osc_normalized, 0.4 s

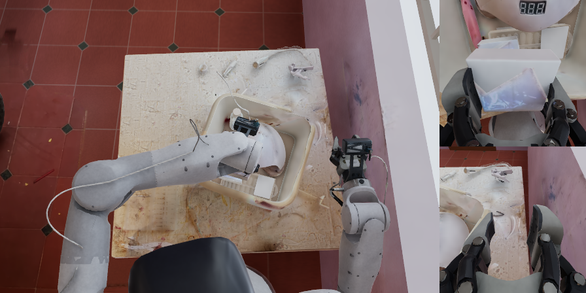R 467 -407 220, 97 -1 -23, -1 -100 0, 41. L 416 -107 169, 19 -8 -98, -37 -93 0, 81. Camera 76 -43 1206, 36 0 -93, -3 -100 -1

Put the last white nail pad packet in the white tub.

[0.000, 0.000, 0.000, 0.000, 0.000, 0.000, 0.37, -0.133, -0.253, -0.002, -0.001, 0.006, 0.043, -0.03]
